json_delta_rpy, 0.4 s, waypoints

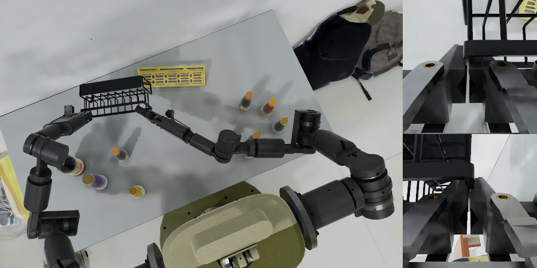R 507 99 161, 78 59 -21, -13 -18 -98, 2. L 567 276 169, 36 -32 -88, -30 -93 21, 2. Camera 121 34 1503, 17 -7 -98, -39 -92 0

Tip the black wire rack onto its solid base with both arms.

{"right": {"position": {"x": 4.7, "y": 16.9, "z": -14.2}, "rotation": {"roll": 7.0, "pitch": 14.1, "yaw": -1.8}, "grip": 0.00}, "left": {"position": {"x": 17.1, "y": 10.6, "z": -8.8}, "rotation": {"roll": 3.2, "pitch": 1.9, "yaw": -0.4}, "grip": 0.00}}
